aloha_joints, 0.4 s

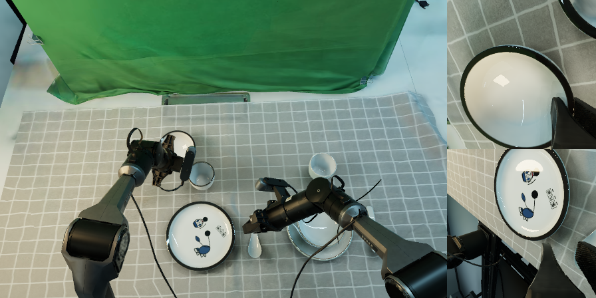R joints 26 101 -55 52 49 -23, 232 -15 103, -16 68 -72, 18 -70 -69, 28. L joints -10 113 -77 -2 39 99, 433 215 46, 29 -8 -95, -91 28 -30, 10. Camera 30 37 971, 44 2 -90, 1 -100 -2
[-0.170, 1.967, -1.337, -0.042, 0.688, 1.734, 0.10, 0.454, 1.755, -0.969, 0.906, 0.849, -0.399, 0.29]

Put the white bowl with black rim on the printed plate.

[-0.171, 1.897, -1.433, -0.025, 0.846, 1.714, 0.00, 0.454, 1.755, -0.969, 0.906, 0.849, -0.399, 0.29]
